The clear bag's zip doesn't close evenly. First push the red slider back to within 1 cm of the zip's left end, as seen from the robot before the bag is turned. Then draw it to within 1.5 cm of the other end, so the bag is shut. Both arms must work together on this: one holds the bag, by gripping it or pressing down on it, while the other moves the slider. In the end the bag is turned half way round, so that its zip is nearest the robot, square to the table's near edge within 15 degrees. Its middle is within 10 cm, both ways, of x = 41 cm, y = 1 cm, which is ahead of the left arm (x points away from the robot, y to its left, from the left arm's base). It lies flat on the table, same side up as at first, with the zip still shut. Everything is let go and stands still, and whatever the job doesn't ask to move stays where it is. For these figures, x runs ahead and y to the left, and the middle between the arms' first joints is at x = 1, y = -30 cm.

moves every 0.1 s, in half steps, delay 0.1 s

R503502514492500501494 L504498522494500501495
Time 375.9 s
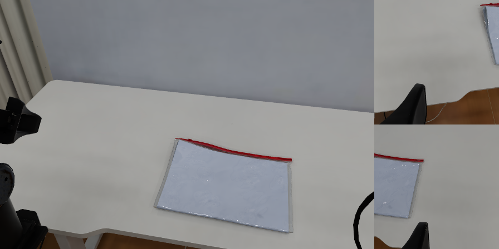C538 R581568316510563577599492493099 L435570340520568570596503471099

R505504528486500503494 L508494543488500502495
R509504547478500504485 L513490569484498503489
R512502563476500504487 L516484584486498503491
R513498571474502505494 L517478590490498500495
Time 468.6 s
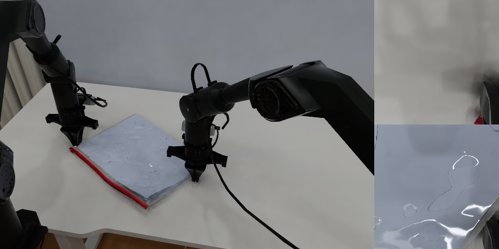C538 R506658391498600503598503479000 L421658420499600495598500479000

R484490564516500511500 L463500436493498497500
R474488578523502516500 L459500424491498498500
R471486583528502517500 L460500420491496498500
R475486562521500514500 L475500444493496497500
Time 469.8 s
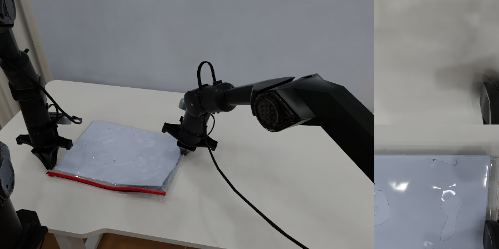C538 R497656413480593530594526480000 L410658398502599486598495480000

R489496518509500504500 L496498480
R487496519509500504500 L496498480
R486496521509500506500 L497498476498496498500
R489496518507498505500 L496498480
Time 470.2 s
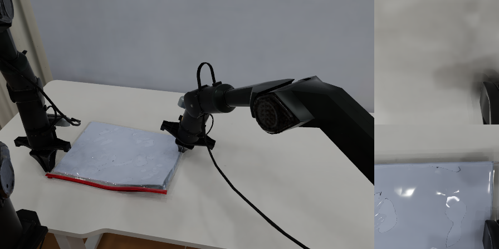C538 R496656416478592533593529480000 L410658396502599486598495479000

R492498514505498503500 L497498484
R493498507 L500498488
R497498505 L500496490
R497498505 L500498490
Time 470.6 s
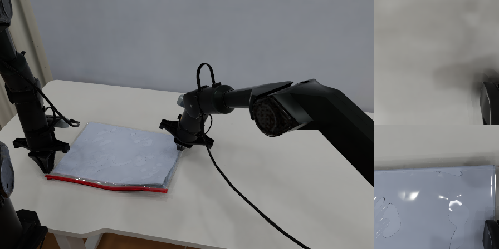C538 R495656417477591535593531481000 L410658395502599485598494479000

R497498505 L500498490
R497498505 L500496492
R499498504 L500498490
R499498504 L500498492
R498498502 L500498492
R499498504 L499496492
R498498502 L500496492
R498498502 L500498492
R499498504 L500498492
R499498504 L499496492
R496498503 L500498492
R498498502 L500498492
R499498504 L499498492
R498498502 L499498492
R497498505 L500496492
R499498504 L500496492
R499498504 L500498492
R498498502 L500498492
R498498502 L499496492
L500496492
L500498492
R502478500 L489486496500496498514
R507458495 L477474498500496498505
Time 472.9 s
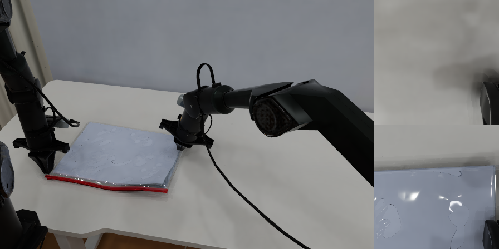C538 R495656417477591535593531481000 L410658395503599485598494479002

R530434476497496496517 L477444496500496500510
R546412463497494493517 L483416497502496500507
R555412459497492493535 L490410490504496501538
R555424459494492491525 L494418479504498501533
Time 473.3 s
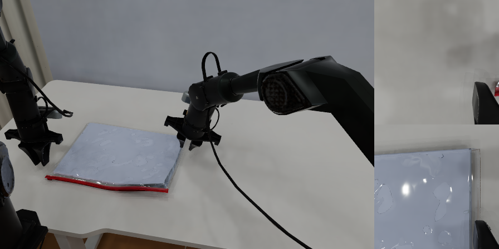C538 R500648411480593531594527481022 L407649396503599487598495480019

R551440460494492491512 L497432474504498499520
R553446457492492491524 L497434472504498501540
R556446451490490490524 L497432472506498501537
R556448451490490490512 L497434472508498500523
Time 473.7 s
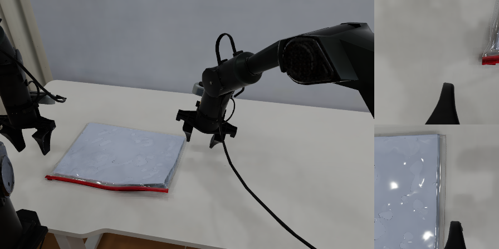C538 R509639404483595526596521484057 L406637393502600491598496480067

R552450453490492490524 L497448476506498501523
R547456458492494489523 L500462480504498499519
R542460463492494491511 L501472484502496500510
R535466469495494493500 L501478484
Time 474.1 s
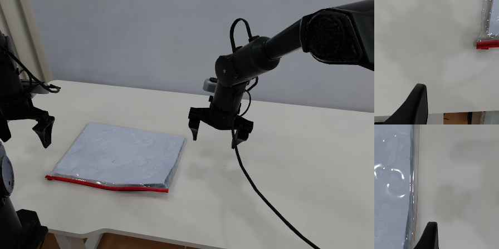C538 R517632397487597520598516486086 L406629391501600495598498479098

R530470476495494493500 L501482485
R525474479497494494513 L500488488
R521478484497494494513 L500494488
R520480486497496494506 L500496488
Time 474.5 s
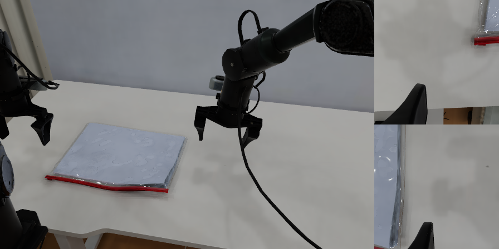C538 R521628393489598517598513487095 L406626391500600495598499479098

R520482488497496494500 L500496490
R520482488499496496500 L500496490
R520482488499496496500 L500496490
R517482491 L500496490
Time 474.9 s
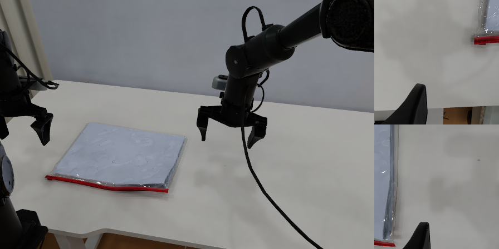C538 R523627391491598515599511488098 L406626391500600495598499479098

R511484494 L500498490
R507488497 L500498492
R506490499 L501500496
R506490499
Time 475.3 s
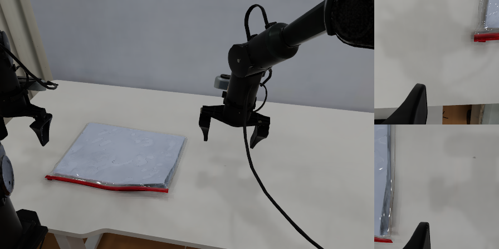C538 R524626390491598515599511488098 L406626390501600495598498480098

R506490499
R506490499
R506490499
R506490499
R506492499
R504496499
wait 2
